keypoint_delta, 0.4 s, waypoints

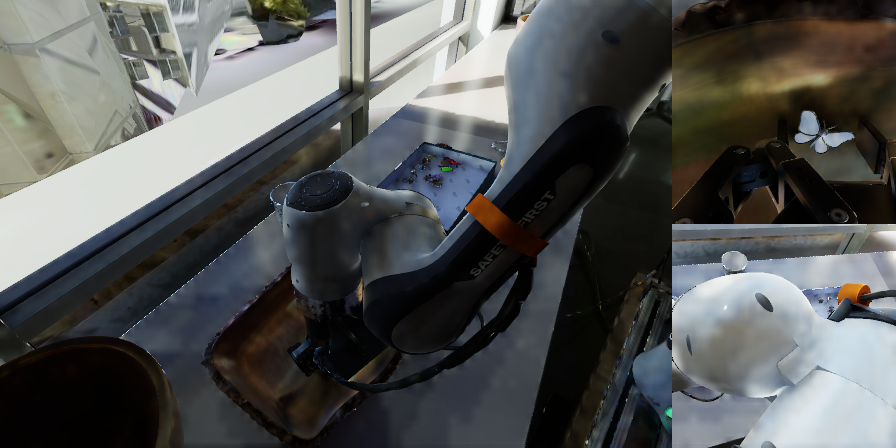R -26 553 298, 0 100 1, -78 0 -62, 54. Camera 574, -3 66 75, 100 4 0

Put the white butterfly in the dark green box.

R500500501462499466543499531
